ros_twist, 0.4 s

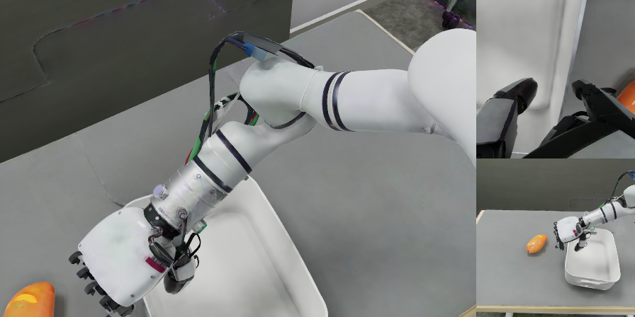R 252 366 69, 16 8 -98, -46 89 -1, 42, tips 34 37 153, 36 104 158, 11 69 89, -8 71 85, -27 74 81. Camera -98 271 764, 63 -3 -77, -5 -100 0

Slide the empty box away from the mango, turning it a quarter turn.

twist: {linear: {x: 0.001, y: 0.001, z: 0.000}, angular: {x: 0.00, y: 0.01, z: 0.00}}
gripper: {position: 0.000}
thumb: {thumb_x: -0.009, thumb_y: 0.052, thumb_z: -0.009}
index: {index_x: -0.008, index_y: -0.046, index_z: -0.012}
middle: {middle_x: 0.000, middle_y: 0.000, middle_z: 0.000}
ring: {ring_x: 0.000, ring_y: 0.000, ring_z: 0.000}
little: {little_x: 0.000, little_y: 0.000, little_z: 0.000}
